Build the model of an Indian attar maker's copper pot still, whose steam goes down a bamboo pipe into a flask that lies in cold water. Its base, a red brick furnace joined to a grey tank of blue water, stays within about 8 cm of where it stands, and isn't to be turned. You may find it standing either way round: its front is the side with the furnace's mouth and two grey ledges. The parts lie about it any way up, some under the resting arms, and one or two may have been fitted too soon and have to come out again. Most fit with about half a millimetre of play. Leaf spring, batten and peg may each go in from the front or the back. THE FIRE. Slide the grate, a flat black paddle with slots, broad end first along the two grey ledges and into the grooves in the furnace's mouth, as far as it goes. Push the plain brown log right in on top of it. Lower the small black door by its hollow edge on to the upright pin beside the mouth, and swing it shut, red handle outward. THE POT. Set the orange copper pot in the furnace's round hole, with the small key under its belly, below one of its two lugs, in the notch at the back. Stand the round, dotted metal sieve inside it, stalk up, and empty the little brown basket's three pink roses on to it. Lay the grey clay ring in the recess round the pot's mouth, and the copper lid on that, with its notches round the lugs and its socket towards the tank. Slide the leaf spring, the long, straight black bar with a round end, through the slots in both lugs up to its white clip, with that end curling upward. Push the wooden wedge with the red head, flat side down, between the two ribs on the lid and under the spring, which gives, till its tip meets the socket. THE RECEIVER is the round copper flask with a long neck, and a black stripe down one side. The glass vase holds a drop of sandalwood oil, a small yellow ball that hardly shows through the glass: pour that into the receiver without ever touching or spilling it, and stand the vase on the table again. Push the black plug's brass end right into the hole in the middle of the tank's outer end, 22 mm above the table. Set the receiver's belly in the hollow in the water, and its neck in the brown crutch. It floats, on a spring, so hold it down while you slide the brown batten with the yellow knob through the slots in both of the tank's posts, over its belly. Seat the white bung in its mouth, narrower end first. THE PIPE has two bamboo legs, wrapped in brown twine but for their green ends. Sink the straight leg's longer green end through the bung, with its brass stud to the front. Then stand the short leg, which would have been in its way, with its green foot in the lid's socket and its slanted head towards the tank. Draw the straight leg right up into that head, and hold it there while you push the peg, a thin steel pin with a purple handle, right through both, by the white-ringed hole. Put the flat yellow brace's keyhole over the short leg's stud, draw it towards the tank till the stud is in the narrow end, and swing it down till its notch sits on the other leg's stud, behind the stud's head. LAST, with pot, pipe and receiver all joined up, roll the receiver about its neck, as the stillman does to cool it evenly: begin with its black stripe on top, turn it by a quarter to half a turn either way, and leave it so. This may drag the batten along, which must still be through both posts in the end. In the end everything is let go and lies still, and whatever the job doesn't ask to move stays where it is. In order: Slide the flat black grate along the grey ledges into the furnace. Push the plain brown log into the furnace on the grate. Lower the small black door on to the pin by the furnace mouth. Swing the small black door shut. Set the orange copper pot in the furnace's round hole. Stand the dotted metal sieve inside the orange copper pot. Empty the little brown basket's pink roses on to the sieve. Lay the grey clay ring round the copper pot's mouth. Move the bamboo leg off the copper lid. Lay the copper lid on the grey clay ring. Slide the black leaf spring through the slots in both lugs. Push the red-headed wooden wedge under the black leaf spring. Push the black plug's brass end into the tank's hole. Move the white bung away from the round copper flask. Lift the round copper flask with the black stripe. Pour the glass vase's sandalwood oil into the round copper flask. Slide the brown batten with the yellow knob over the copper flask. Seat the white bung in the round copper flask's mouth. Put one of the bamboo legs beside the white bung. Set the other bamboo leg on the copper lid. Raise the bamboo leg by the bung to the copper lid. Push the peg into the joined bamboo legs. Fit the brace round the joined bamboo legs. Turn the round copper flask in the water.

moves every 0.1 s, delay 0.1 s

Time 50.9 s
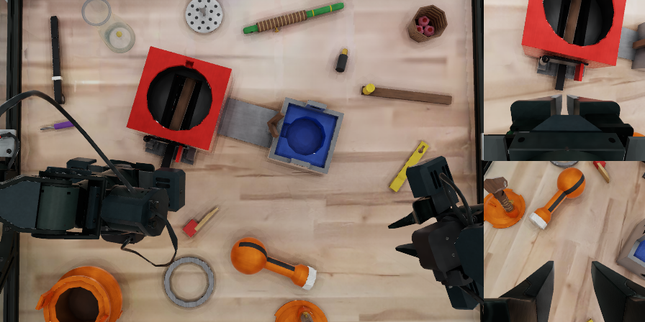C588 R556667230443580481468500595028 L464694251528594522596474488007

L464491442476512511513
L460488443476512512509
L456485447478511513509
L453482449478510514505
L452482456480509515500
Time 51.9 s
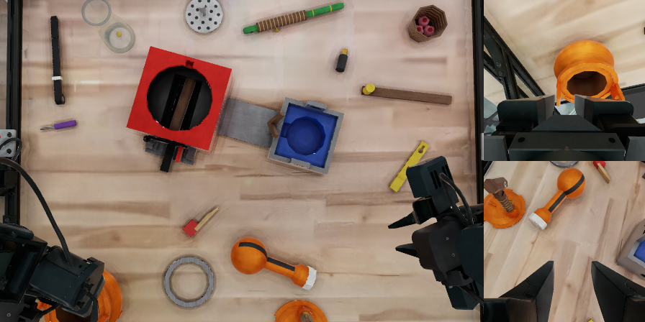C588 R556667230443580481468500595028 L426684206485588455594498466025

L494510494499503501500
L497507497
L500503499
hold
hold
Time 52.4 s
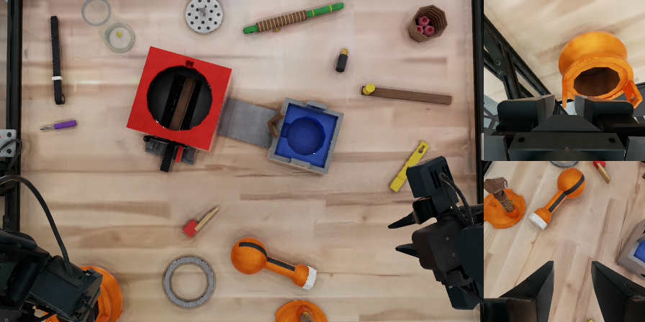C588 R556667230443580481468500595028 L424687203482587454593499462025

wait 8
L498506497
L497511494
L496515492
L496516492
L497512494
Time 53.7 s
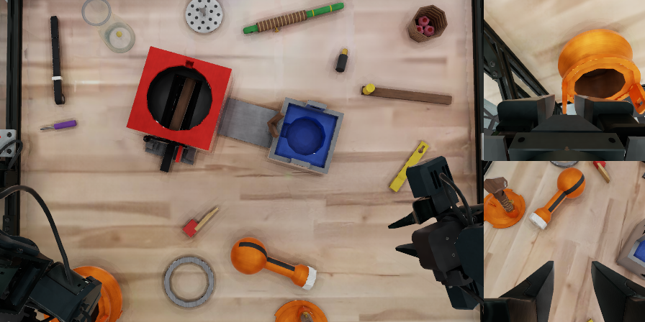C588 R556667230443580481468500595028 L423692201482587454593499462025

L499507497
L500503499500501500475
L500501500500501500475
L500500500500500500486
L500500500500500500494
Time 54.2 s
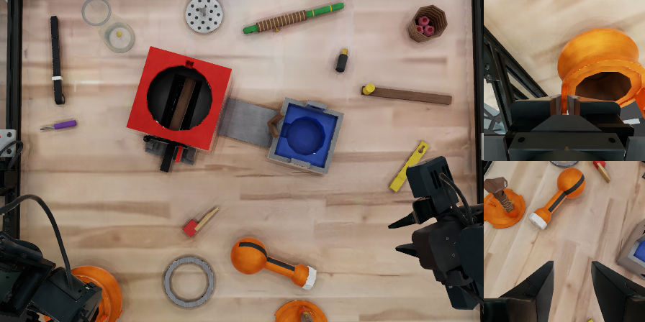C588 R556667230443580481468500595028 L422694199482587454592499462006

L500500500500500500494
L500500500500500500494
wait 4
L500493500
L500487500
L507478505500494500494
L513471509500489499494
L525470522500478499494
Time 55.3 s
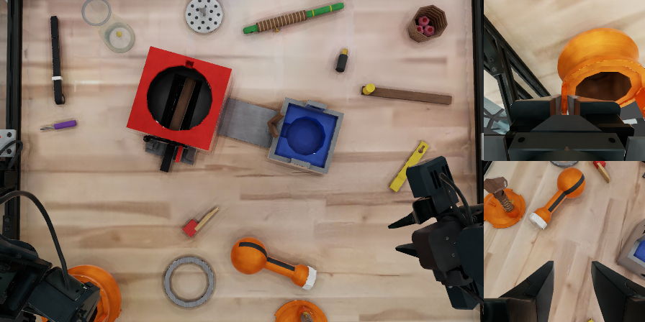C588 R556667230443580481468500595028 L424689201483587454594500466006

L534474533501469499494
L540480543501462500494
L540483547501460500494
L540485550500460499494
L539485552500461499494
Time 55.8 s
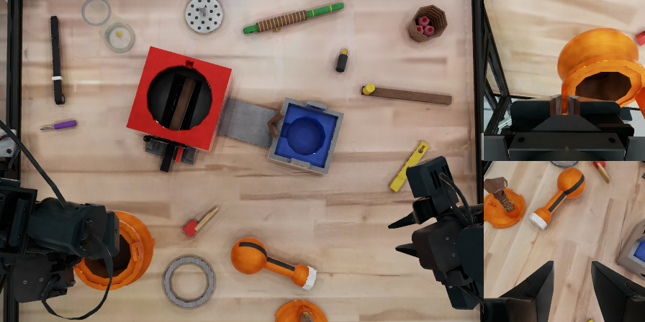C588 R556667230443580481468500595028 L440678220511588454597500523006

L538484553500462499494
L538484554500464499494
L538484554500466499494
L537484555499468499494
L535486555499470498494
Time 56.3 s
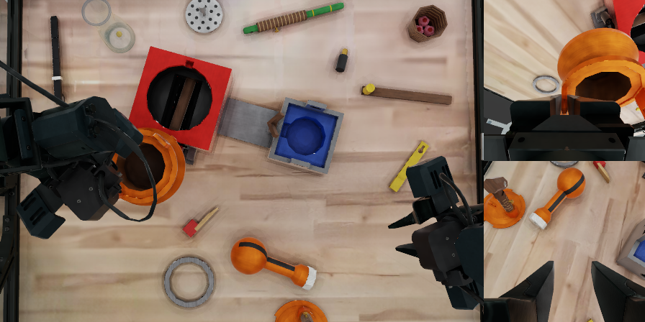C588 R556667230443580481468500595028 L458671247536588470564500576006

L532489553499473498494
L525496544499479498494
L520502535499483499494
L513508522500489499494
L508512514500494499494
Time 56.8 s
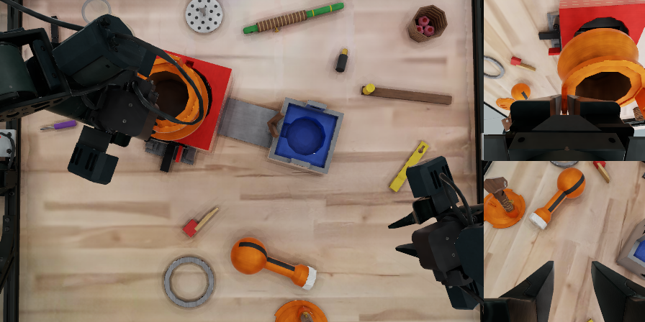C588 R556667230443580481468500595028 L471670270547587486528500596006

L503511506
L501506502
hold
hold
L501498501
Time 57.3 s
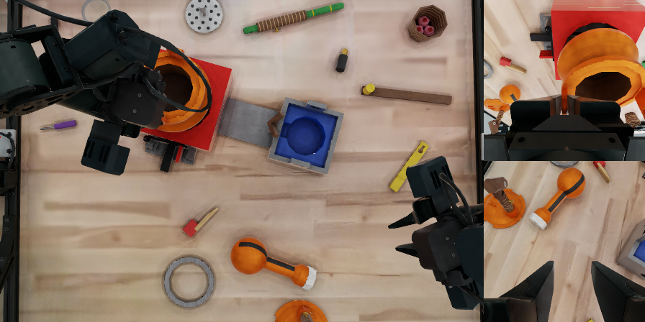C588 R556667230443580481468500595028 L472674271547587487527500596006

hold
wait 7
L500500500500500499494
L500499500501502498494
L500503500
L501505500
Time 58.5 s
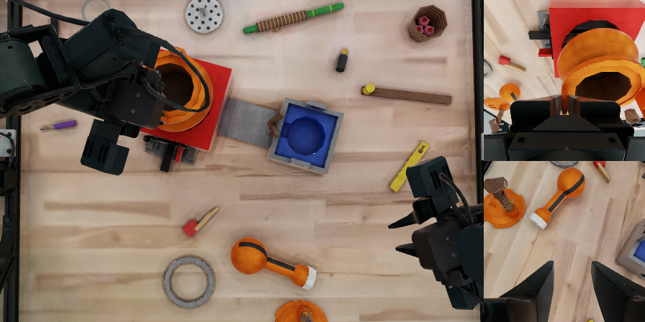C588 R556667230443580481468500595028 L472673272548586487528499596006

L500508500
L500507500
L500509500
L500508499
L500509500
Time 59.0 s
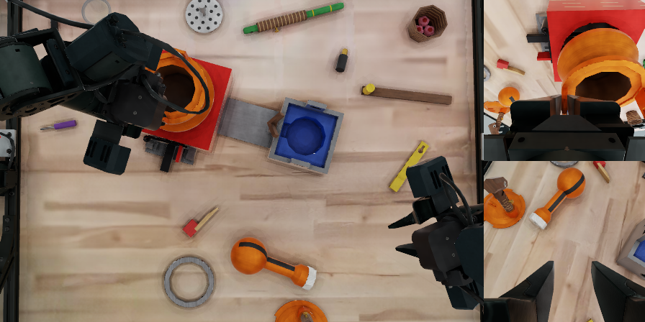C588 R556667230443580481468500595028 L472677272549586487529498596006

L500511500
L500513500
L500514500
L500512500
L500508499
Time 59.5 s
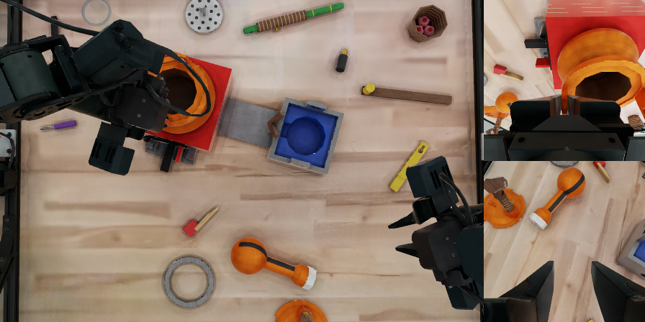C588 R556667230443580481468500595028 L472682272549586487529498596006

L499505499
L499504500
L500503500
L500503500
L500503500
L500503500
L499503500
L499503500
L500503500
L499504500
L499503500
L499503500
L500503500
L500502500
L499499500
L499495500499500501494
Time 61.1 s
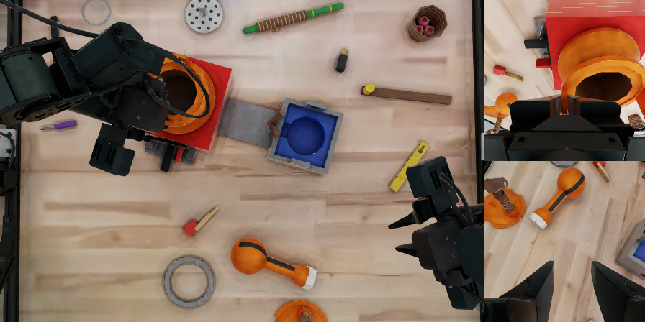C588 R556667230443580481468500595028 L472682271549586487529498596006

L500493500
L500490500
L500491500499500500494
L500493500
L500497499
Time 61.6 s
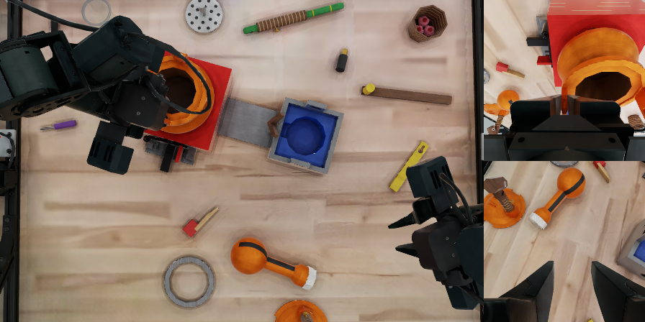C588 R556667230443580481468500595028 L472680272548586486528500596006

hold
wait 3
L500495500
L500490500
L501486500
L500486500
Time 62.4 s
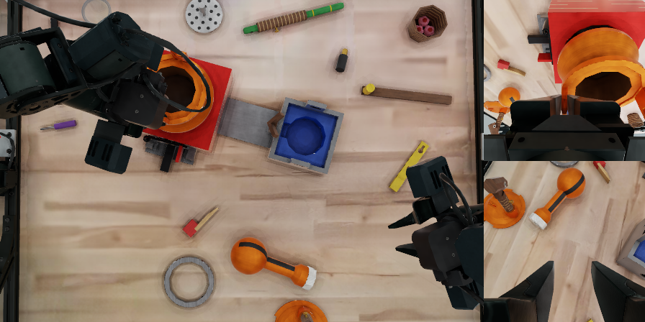C588 R556667230443580481468500595028 L472677272548586485528500596006

L500489500501501500494
L500493500
L500499500
L500504499
L500507500
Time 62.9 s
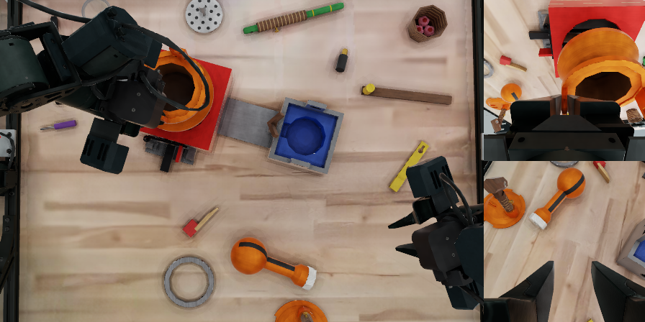C588 R556667230443580481468500595028 L472673272548586486529500596006

L500508500
L500508500
L500509500
L500509500
L500510500
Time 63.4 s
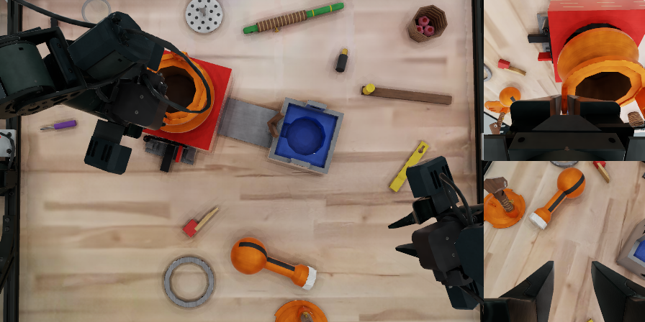C588 R556667230443580481468500595028 L472677271548586486529500596006

L500513500
L500514500
L500511500
L500507500
L500505499
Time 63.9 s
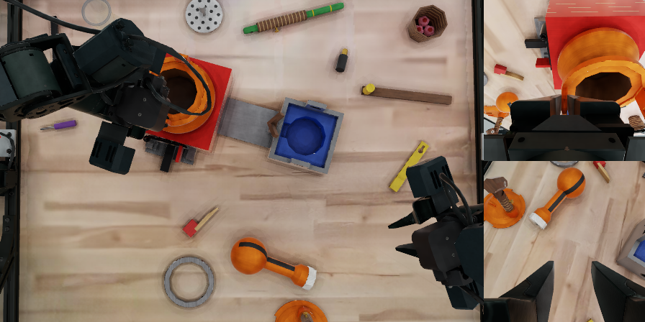C588 R556667230443580481468500595028 L472682272549586486529499596006

L500504499
L499503500
L499503501
hold
hold
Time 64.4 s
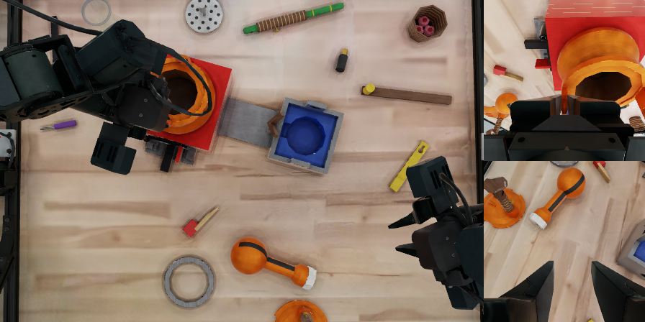C588 R556667230443580481468500595028 L472683272549586486529499596006

L499502500500499499494
L500501500
L500502499
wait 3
L500501500499500500514
L500501500499500500511
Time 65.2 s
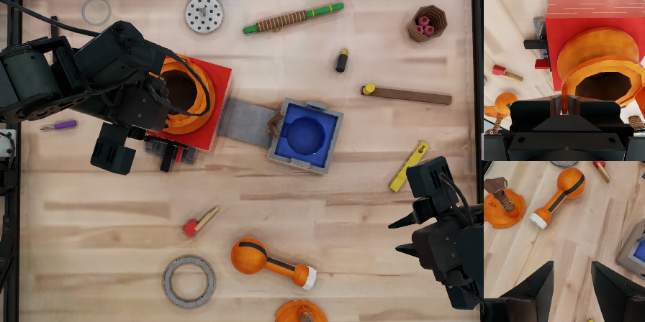C588 R556667230443580481468500595028 L472683272550586486528499596007

L500500500500500499509
hold
hold
hold
L495496502
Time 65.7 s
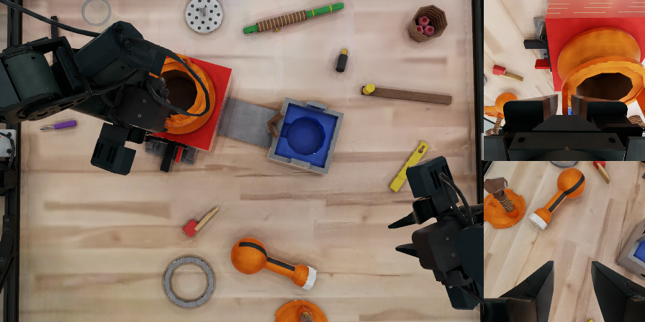C588 R556667230443580481468500595028 L472684271550585486529499596016

L490493504
L486491504
L486490504
L490493503
L494495502
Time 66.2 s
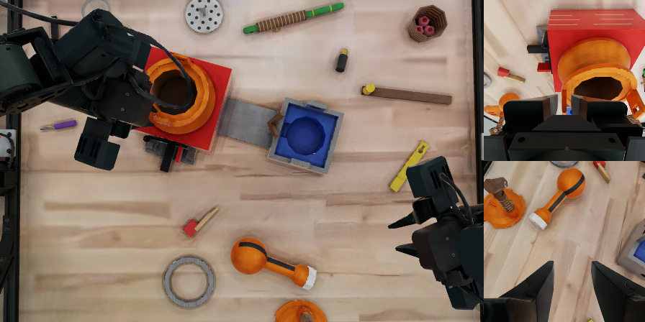C588 R556667230443580481468500595028 L467680273550585486528499596016

L497498500
hold
hold
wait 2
L499495501
L497489503
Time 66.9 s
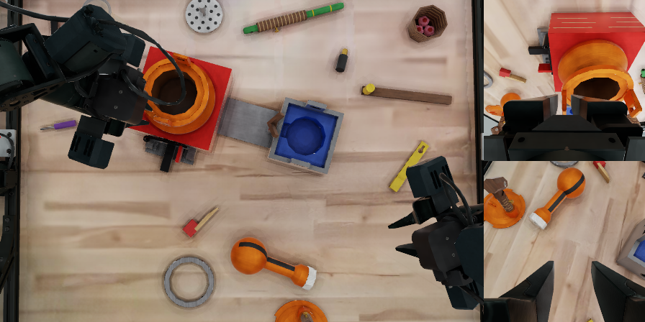C588 R556667230443580481468500595028 L466679274550585486529499596016

L499479510502500500500
L500473517505501500500
L507478531507502499500
L512487540508503499500
L516502552505497501509
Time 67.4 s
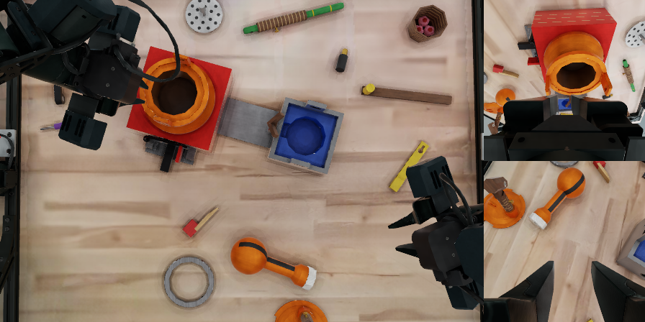C588 R556667230443580481468500595028 L467670283551586490530493595016

L518511560501491502508
L516521562495481504510
L514526559492475504506
L512531552492472506505
L513531547493472508500
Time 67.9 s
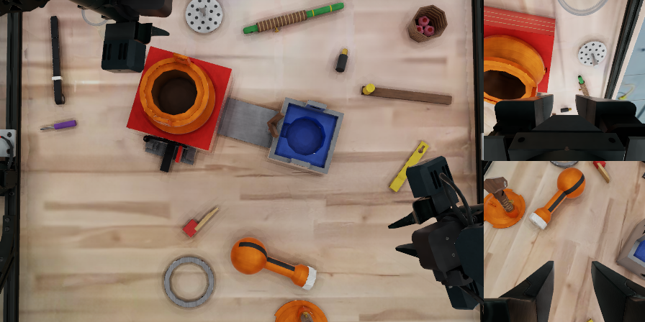C588 R556667230443580481468500595028 L474678311547588500505498600029

L513529533497480508500
L513526524500486508500
L511521513501493505500
L509518508501496503500
L505512504
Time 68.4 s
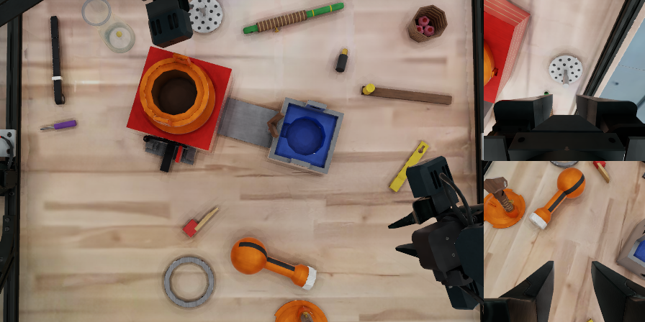C588 R556667230443580481468500595028 L479692324535594508477500597030

L503508502
L501502501
hold
hold
hold
